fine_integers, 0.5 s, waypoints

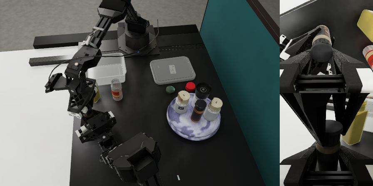R -249 12 48, -46 88 -12, 89 46 1, 35. L -241 5 95, 0 -1 -100, 39 92 -1, 34. Camera -98 -466 815, 7 59 -81, 99 -12 0
-24908,1219,4828,-9056,-15056,-8185,3481,-24093,496,9452,6194,30783,-181,3392

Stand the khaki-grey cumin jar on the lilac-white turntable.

-25133,1043,4831,-8984,-15110,-8141,2994,-24696,702,10292,6649,30761,68,5900
